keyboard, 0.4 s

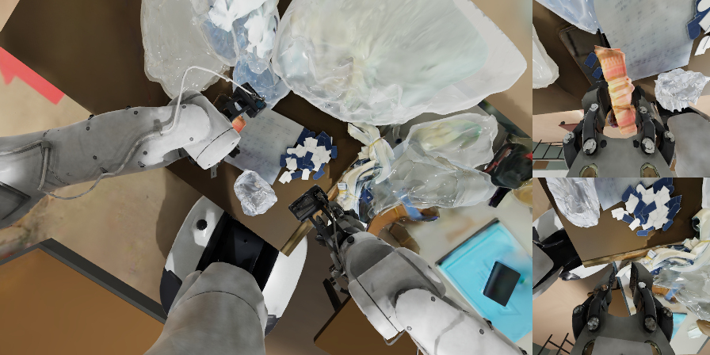R 132 556 -136, -17 97 19, 76 1 64, 26. L -102 627 37, 0 100 0, 68 0 -74, 40. Camera 728, 0 100 -9, 100 0 0

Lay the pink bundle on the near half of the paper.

R> x1 L> d44 f58 s19 e2 x6
